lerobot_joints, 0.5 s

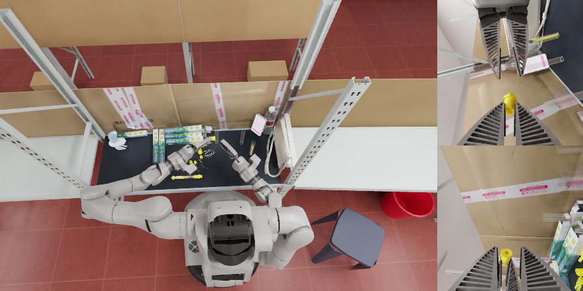R joints -97 12 12 -111 73 -51 22, 482 -15 219, 79 60 14, 13 7 -99, 37. L joints 6 80 114 -119 47 7 34, 501 60 237, 60 -80 -8, 17 22 -96, 15. Camera -173 45 1453, 46 -2 -89, -5 -100 0
{"right_j1.pos": -96.8, "right_j2.pos": 12.2, "right_j3.pos": 12.2, "right_j4.pos": -111.0, "right_j5.pos": 73.0, "right_j6.pos": -51.4, "right_j7.pos": 22.3, "right_grip.pos": 30, "left_j1.pos": 5.6, "left_j2.pos": 80.5, "left_j3.pos": 114.4, "left_j4.pos": -118.6, "left_j5.pos": 47.2, "left_j6.pos": 7.4, "left_j7.pos": 34.4, "left_grip.pos": 12}

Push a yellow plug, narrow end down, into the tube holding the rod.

{"right_j1.pos": -96.0, "right_j2.pos": 9.7, "right_j3.pos": 7.8, "right_j4.pos": -107.1, "right_j5.pos": 78.9, "right_j6.pos": -47.0, "right_j7.pos": 21.4, "right_grip.pos": 32, "left_j1.pos": 5.6, "left_j2.pos": 80.5, "left_j3.pos": 114.4, "left_j4.pos": -118.7, "left_j5.pos": 47.1, "left_j6.pos": 7.6, "left_j7.pos": 34.5, "left_grip.pos": 8}
